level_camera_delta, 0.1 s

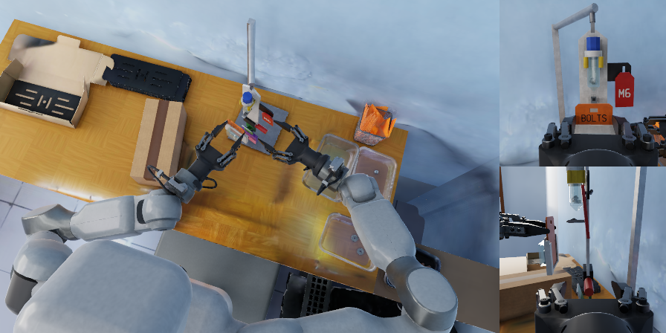R 52 1071 415, -79 13 60, 60 -3 80, 71. L -41 993 391, 60 6 80, 80 4 -60, 55. Camera 1282, 0 96 28, 100 0 0

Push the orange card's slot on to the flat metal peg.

R500503499499500500501 L504499505500500500459
